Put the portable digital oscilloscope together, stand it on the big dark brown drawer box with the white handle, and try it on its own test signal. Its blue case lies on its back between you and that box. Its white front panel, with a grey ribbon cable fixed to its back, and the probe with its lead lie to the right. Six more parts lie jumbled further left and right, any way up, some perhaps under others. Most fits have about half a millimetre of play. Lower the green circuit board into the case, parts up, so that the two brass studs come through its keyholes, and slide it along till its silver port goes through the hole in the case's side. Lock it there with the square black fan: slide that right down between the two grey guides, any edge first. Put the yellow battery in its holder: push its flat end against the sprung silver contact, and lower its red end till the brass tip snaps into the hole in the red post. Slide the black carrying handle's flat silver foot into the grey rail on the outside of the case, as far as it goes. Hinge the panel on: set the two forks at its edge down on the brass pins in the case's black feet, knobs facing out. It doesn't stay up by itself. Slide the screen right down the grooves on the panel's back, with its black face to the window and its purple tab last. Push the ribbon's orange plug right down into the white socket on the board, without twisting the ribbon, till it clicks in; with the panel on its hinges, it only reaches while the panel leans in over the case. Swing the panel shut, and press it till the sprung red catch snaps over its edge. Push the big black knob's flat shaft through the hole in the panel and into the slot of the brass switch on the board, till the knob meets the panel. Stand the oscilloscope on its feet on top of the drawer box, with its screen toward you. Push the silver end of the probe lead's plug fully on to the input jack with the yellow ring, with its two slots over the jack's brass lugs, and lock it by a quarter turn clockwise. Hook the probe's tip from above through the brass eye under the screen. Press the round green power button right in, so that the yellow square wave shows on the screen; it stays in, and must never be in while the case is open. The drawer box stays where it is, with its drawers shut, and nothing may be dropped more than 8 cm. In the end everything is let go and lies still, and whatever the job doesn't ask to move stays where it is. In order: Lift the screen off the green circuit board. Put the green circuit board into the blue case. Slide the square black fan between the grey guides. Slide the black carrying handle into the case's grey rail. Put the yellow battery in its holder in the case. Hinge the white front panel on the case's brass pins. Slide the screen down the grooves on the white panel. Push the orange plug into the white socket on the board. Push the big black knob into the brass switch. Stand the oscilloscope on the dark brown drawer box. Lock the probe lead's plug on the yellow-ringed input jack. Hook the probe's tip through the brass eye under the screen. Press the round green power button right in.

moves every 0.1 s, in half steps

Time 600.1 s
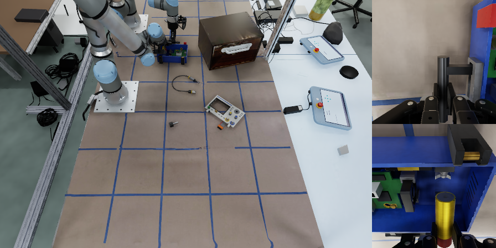C561 R457736537505579560400500508022 L474744556499600499493499400014

R502524498
R502524498
R502524498
R502522498
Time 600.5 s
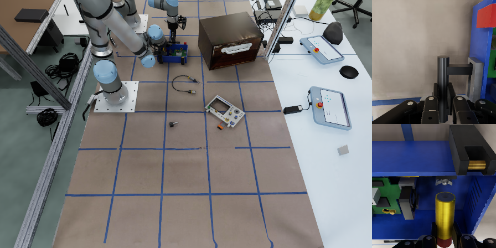C561 R457739537505579560400500508022 L474744556499600499493499400014

R501518496
R501516494
R501512494498500500490
R498510490
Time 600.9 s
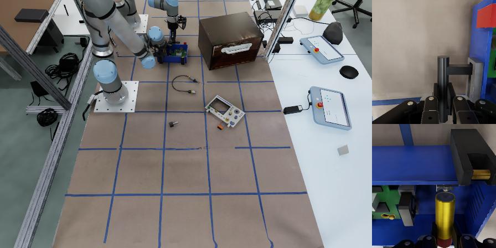C561 R458740536505580560400500508022 L474744556499600499493499400014

R498508490496500501490
R500506486
R500506486494500501490
R500504486492500501490
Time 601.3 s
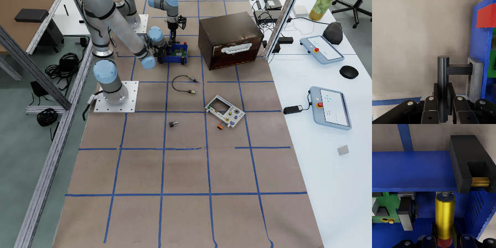C561 R457741535504580559400500508022 L474744556499600499493499400014

R500506488490500500490
R500506490486500500490
R501508494482500501490
R501508496482500501490
